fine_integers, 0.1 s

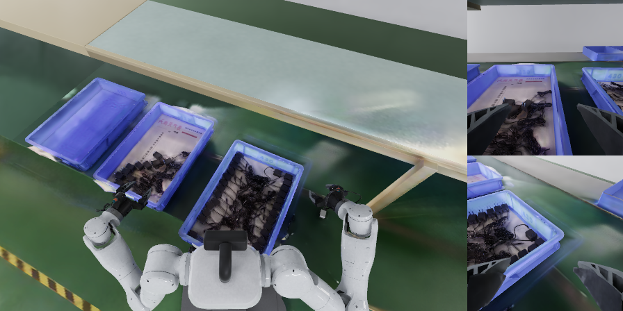R 359 -414 242, 77 28 -58, 37 -93 4, 79. L 364 399 240, 89 -38 -26, -40 -92 -2, 79. Camera -118 -21 1251, 55 0 -84, 1 -100 1
35878,-41395,24242,-26244,-5310,-13673,7880,36369,39918,24032,22684,-4921,17515,7880

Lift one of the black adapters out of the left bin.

35625,-40161,23952,-26670,-5347,-12995,7880,37607,40103,23289,23185,-4623,16976,7880
